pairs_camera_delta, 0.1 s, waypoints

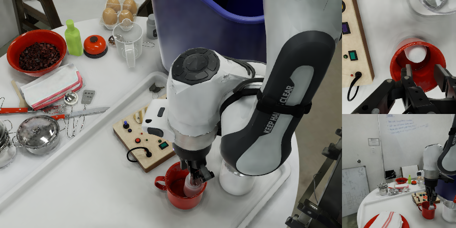R 40 123 890, 1 57 82, 47 72 -51, 38. Camera 914, 0 -57 -82

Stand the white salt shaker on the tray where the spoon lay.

position x=-2 y=+2 z=+4 rotation rx=+0.2 ry=-1.0 rz=+0.1 grip=-1
